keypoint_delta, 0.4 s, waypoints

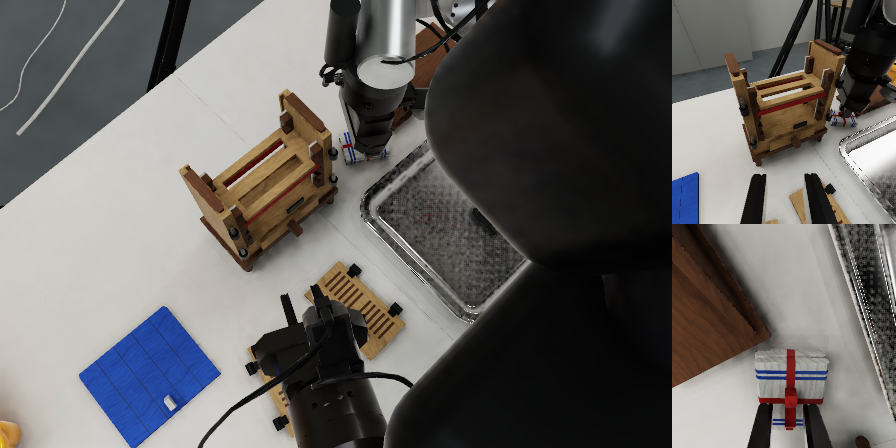R 44 845 450, -7 100 -4, 24 -2 -97, 19. L -37 676 153, -30 19 93, 95 -1 31, 24. Camera 884, 0 94 34, 100 0 0

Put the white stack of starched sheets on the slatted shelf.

R500506500507499480498500517 L500500500496500499504500502
